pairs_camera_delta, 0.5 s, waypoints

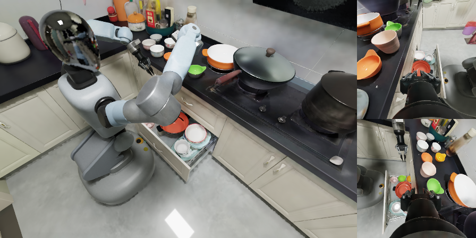R 26 -296 928, -5 11 99, 77 -63 11, 34. L -191 -328 1149, 53 73 43, -61 68 -40, 15. Camera 1334, 1 -61 -79

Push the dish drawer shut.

R: position x=+0 y=+9 z=-6 rotation rx=+0.7 ry=+0.4 rz=+1.1 | L: position x=-19 y=+64 z=+9 rotation rx=-6.0 ry=-2.3 rz=-1.1 grip=+1
